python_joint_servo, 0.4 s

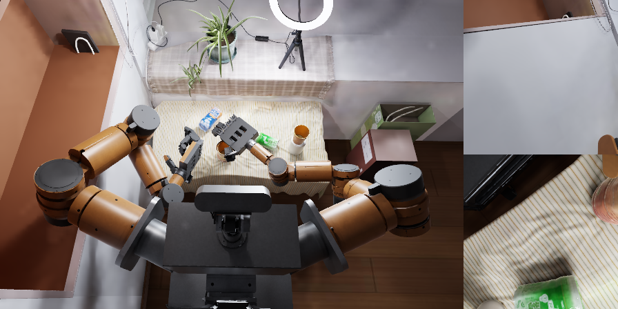R joints 135 -94 16 63 -48 -42 -94, 412 19 122, -4 -1 -100, -99 -15 4, 108, tips -93 -60 159, -147 -174 146, -123 -195 144, -37 -90 43, -19 -109 34. L joints -159 -101 22 106 5 -119 158, 365 267 194, 45 87 -20, 86 -36 35, 116, tips -96 58 161, -153 181 143, -127 202 140, -37 90 41, -19 109 33. Camera -221 3 1391, 42 0 -91, 1 -100 1
right.servo_j([2.348, -1.646, 0.281, 1.093, -0.841, -0.735, -1.642])
right.gripper.move(0.108)
right.move_thumb(-0.093, -0.060, 0.159)
right.move_index(-0.147, -0.174, 0.146)
right.move_middle(-0.123, -0.195, 0.144)
right.move_ring(-0.037, -0.090, 0.043)
right.move_little(-0.019, -0.109, 0.034)
left.servo_j([-2.775, -1.754, 0.386, 1.847, 0.085, -2.075, 2.754])
left.gripper.move(0.116)
left.move_thumb(-0.096, 0.058, 0.161)
left.move_index(-0.153, 0.181, 0.143)
left.move_middle(-0.127, 0.202, 0.140)
left.move_ring(-0.037, 0.090, 0.041)
left.move_little(-0.019, 0.109, 0.033)

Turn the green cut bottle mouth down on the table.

right.servo_j([2.366, -1.668, 0.283, 1.175, -0.681, -0.893, -1.896])
left.move_thumb(-0.095, 0.058, 0.161)
left.move_index(-0.153, 0.182, 0.143)
left.move_middle(-0.128, 0.202, 0.140)
left.move_little(-0.019, 0.109, 0.034)
